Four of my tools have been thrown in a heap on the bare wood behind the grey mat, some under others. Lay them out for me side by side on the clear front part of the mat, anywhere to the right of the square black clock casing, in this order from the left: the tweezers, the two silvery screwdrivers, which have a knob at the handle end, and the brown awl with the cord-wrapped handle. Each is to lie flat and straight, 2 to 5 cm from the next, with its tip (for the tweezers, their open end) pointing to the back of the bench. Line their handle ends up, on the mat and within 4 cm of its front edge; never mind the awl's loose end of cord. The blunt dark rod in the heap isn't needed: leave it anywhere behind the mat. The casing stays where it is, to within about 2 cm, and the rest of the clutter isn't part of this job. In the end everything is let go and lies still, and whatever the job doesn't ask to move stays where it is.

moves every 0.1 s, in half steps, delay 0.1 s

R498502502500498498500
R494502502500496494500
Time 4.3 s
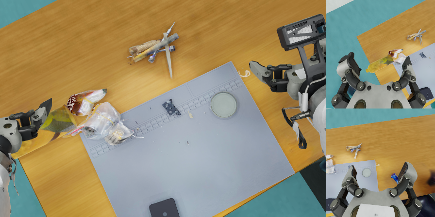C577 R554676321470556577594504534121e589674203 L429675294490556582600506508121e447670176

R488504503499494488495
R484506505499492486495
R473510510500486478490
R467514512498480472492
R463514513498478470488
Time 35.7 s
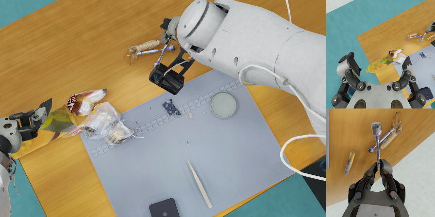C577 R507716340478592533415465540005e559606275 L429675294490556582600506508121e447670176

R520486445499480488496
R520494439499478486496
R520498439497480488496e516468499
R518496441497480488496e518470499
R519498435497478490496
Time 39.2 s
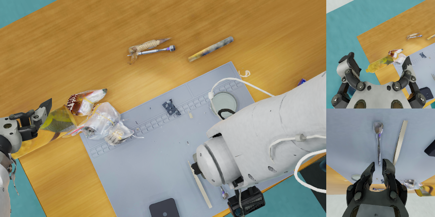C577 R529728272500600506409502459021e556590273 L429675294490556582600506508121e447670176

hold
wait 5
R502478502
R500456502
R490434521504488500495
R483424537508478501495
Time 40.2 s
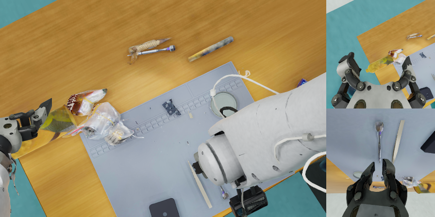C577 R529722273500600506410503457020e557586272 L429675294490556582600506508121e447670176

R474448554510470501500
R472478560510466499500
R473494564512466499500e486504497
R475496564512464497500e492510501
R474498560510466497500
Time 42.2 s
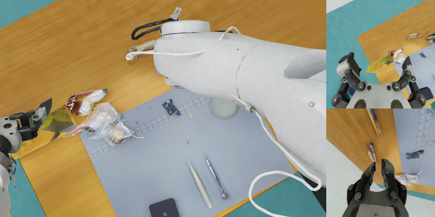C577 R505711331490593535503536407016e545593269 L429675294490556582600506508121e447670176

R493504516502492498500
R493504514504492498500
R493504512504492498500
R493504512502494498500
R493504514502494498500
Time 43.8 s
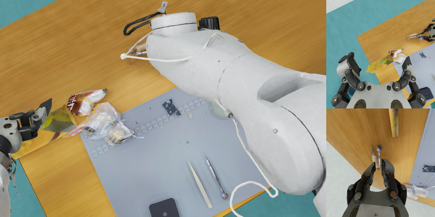C577 R501721340489592537513539409016e542610268 L429675294490556582600506508121e447670176

R500520506
R502516506e489526489
R502516504e489524487
R500512504
R496512500
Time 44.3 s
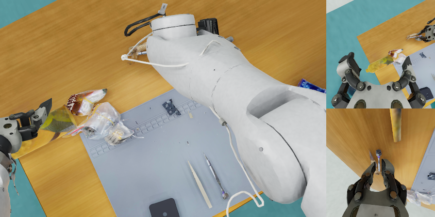C577 R501726342489592537513539409016e540618266 L429675294490556582600506508121e447670176

R498512502
R500512504500500500494
R500514506500502500493
R502510506500502500486
R502506502500500500490
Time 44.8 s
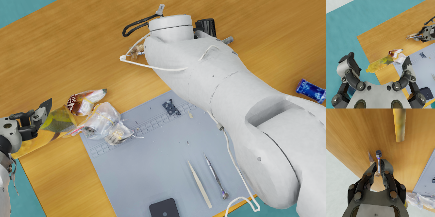C577 R499728343489592538513539409008e541624265 L429675294490556582600506508121e447670176

R504504498
R504504498
R504504498
R512502499
R522500502
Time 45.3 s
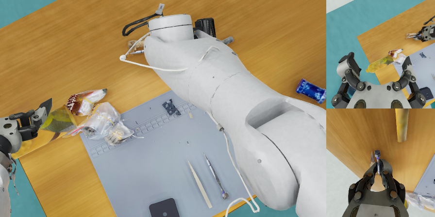C577 R499728343488592538513539409005e541624265 L429675294490556582600506508121e447670176

R532498502
R538498507
R534490506
R530482508e496464506
R520456507e490442505
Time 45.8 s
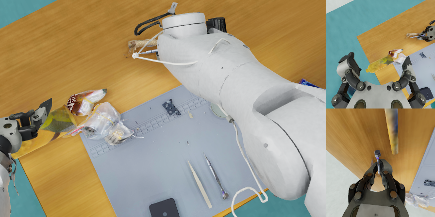C577 R506727343488592537513538408005e542618267 L429675294490556582600506508121e447670176

R514436507
R502452506
R498480504
R496500498
R496502498
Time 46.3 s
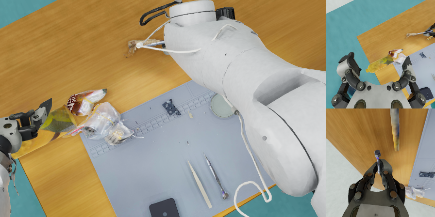C577 R509719344489592537513538409005e541607268 L429675294490556582600506508121e447670176

hold
hold
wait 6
R507488484496508502496
R514476469494516504496
R523468458494522506496
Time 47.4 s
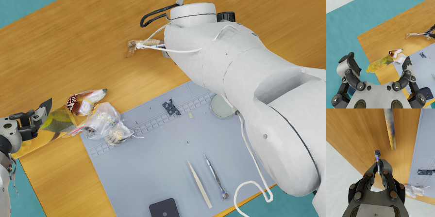C577 R509718341489593536509537407005e541604268 L429675294490556582600506508121e447670176

R528466446491526507496
R525474454492520503496e539442513
R527482454492522503496e553456518
R526490444489530511496
R526496450491522507496
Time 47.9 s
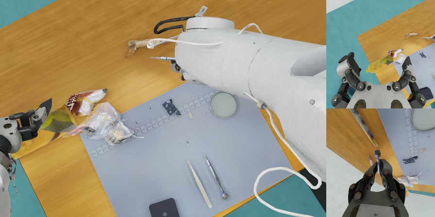C577 R516713328492595531487530406005e547590270 L429675294490556582600506508121e447670176

R525498452492522503496
R528498444490528505496e543478509
R523498452492522503496e545484511
R523498452492524505496
R528498442490530505496
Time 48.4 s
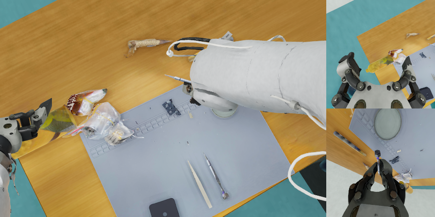C577 R522714314494596526465522409005e555584271 L429675294490556582600506508121e447670176

R526500450492524503496
R523498452494522504496
R526498444492528505496
R523500452492522503496
R523500452492522503496
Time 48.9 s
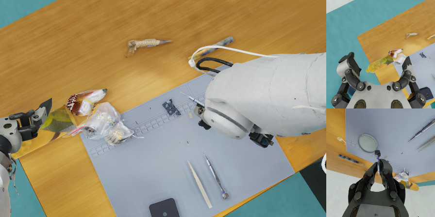C577 R529714299497598519444514419005e562581272 L429675294490556582600506508121e447670176

R526500444492530503496
R524500450492524503496
R521498451492522503496
R528498446492530501496
R524500450494524502496
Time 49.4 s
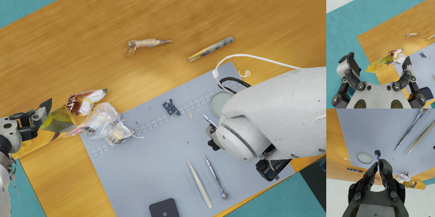C577 R535715286499599513426508433005e569580273 L429675294490556582600506508121e447670176

R522502449494522502496
R526502440492528501496
R522504447492524501496e544514505
R517520459494518502496e533528508
R514530467494516502496
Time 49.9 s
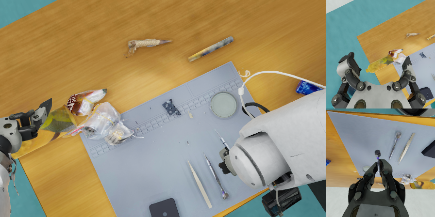C577 R541716273500600508413504451005e577583274 L429675294490556582600506508121e447670176

R517532465494514500496
R512524477496510500496
R505524486
R502524496
R502522500
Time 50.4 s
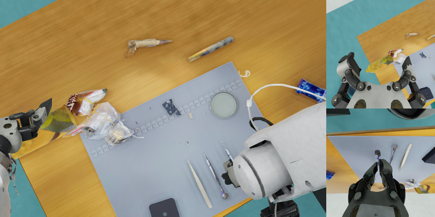C577 R543722267501600505409503458005e580590276 L429675294490556582600506508121e447670176

R502518500
R502514500
R502514500
R502514500
R502516502
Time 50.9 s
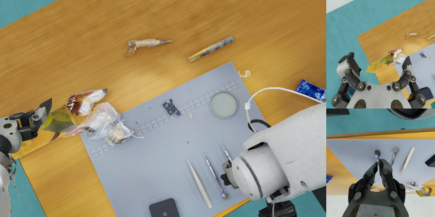C577 R544726266501600505409503458005e579593276 L429675294490556582600506508121e447670176

R502510502502502500514
R502504500500502500514
R502500500500500500511
hold
hold
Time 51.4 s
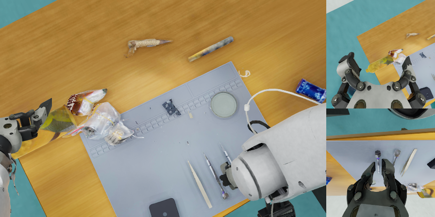C577 R544728266501600505409503459018e579594276 L429675294490556582600506508121e447670176

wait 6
R500478500
R498456502
R489434517502512502511
R478424533504524506511
R469450546507530509507
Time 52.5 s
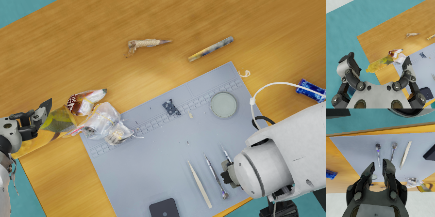C577 R543718268500600505407502464025e581589275 L429675294490556582600506508121e447670176

R466480552507534509500
R464494550505536510500
R464498550505536510500
R467500548505536510500
R467500548503536510500
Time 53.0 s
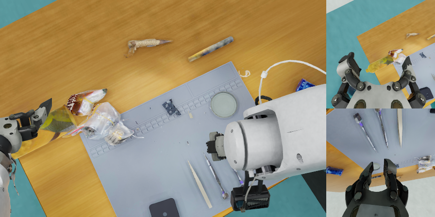C577 R534714280495599512400495495029e587589275 L429675294490556582600506508121e447670176

R467498548503536512500
R464498550503536512500
R465500548503536512500
R465500548503536512500
R467500546501536514500
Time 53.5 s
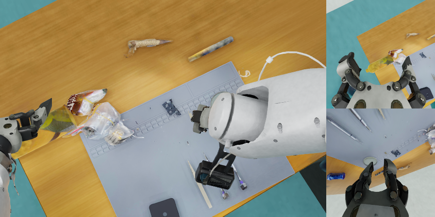C577 R525713292490598518405485528029e588596276 L429675294490556582600506508121e447670176

R465498548501536514500e504536502
R465498548503536514500e502538502
R465500546501536516500
R467500546499534516500
R464500550501534516500
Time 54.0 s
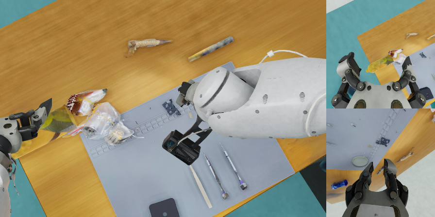C577 R516713304484596524422473556029e587604276 L429675294490556582600506508121e447670176

R463500547501534516500
R465500544499534516500
R465498546499534518500
R463498547501532518500e486540497
R463500545499532518500e484542497
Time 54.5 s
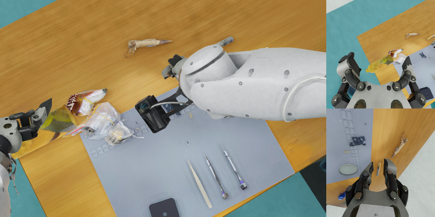C577 R507712318479593531448463577029e583610276 L429675294490556582600506508121e447670176

R463502541497534520500
R465500544499532518500
R469500538499526516500
R476500526497520512500
R480504521497514510500
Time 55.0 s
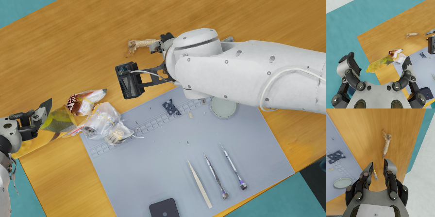C577 R499712329474589536477458588029e579618276 L429675294490556582600506508121e447670176

R481504517499510508500
R483504513499510508500
R485504511498508506500
R487504509498506506500
R487502509500506506500
